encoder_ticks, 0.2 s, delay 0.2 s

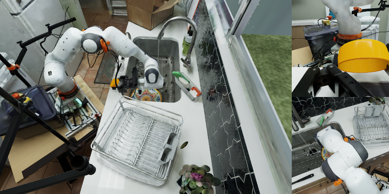R joints -22 46 -21 -93 3 48 -11, 220 254 33, -63 -78 -2, -77 63 -6, 74. Camera 889 0 849, -44 36 -82, 64 77 -1
1802,2573,1808,992,2085,2597,1927,74

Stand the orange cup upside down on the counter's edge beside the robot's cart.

1792,2600,1823,1000,2089,2581,1899,34
